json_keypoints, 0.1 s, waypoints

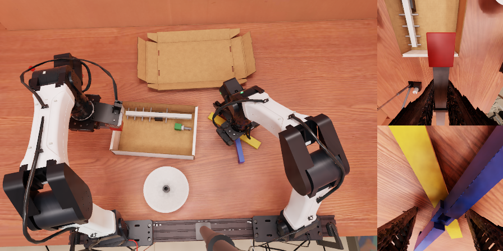R 305 -130 14, -4 -2 -100, 56 -83 -1, 83. L 307 300 153, -2 -1 -100, -99 11 2, 20. Camera 38 30 885, 33 0 -95, -3 -100 -1
{"right": {"points": [309.2, -127.5, 133.8, 275.7, -87.2, 14.2, 333.7, -172.1, 13.6]}, "left": {"points": [309.2, 301.7, 273.0, 287.1, 302.2, 153.4, 326.8, 298.0, 152.7]}}

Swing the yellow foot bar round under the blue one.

{"right": {"points": [282.8, -146.2, 141.8, 252.1, -100.3, 21.6, 310.3, -194.9, 22.0]}, "left": {"points": [309.0, 303.2, 273.1, 293.7, 301.7, 153.3, 320.7, 298.8, 153.0]}}
